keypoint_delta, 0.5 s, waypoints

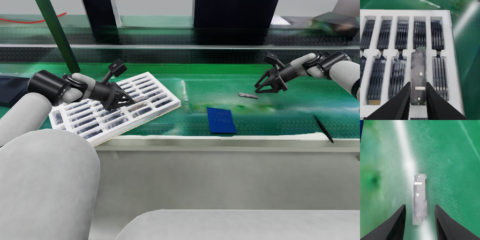R 311 412 581, -68 72 18, 25 -1 97, 34. L -171 390 476, 62 66 44, 58 0 -81, 18. Base. Camera 457, 0 72 70, 100 -1 0

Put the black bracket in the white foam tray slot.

R499511502500500496502500505 L500507500497500503502499496 B500500500
